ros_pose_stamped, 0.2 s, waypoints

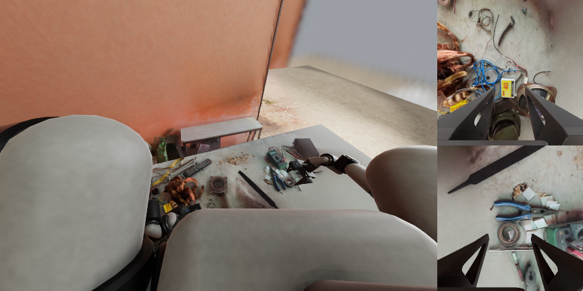R 435 -345 63, -7 43 -90, 99 17 0, 79. L 202 198 58, 9 -23 -97, -91 -42 1, 55. Base. Camera 63 60 691, 70 0 -72, 0 -100 1
right_pose: {position: {x: 0.4353, y: -0.3451, z: 0.0628}, orientation: {x: -0.628, y: -0.745, z: -0.146, w: 0.173}}
right_gripper: {position: 0.0788}
left_pose: {position: {x: 0.2016, y: 0.1983, z: 0.0579}, orientation: {x: 0.837, y: -0.533, z: 0.102, w: 0.073}}
left_gripper: {position: 0.0553}
base: {forward: 0.0000, left: 0.0000, turn_left: 0.000}

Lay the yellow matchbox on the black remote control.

right_pose: {position: {x: 0.4353, y: -0.3451, z: 0.0628}, orientation: {x: -0.627, y: -0.745, z: -0.146, w: 0.174}}
right_gripper: {position: 0.0790}
left_pose: {position: {x: 0.2027, y: 0.1987, z: 0.0580}, orientation: {x: 0.835, y: -0.536, z: 0.104, w: 0.071}}
left_gripper: {position: 0.0567}
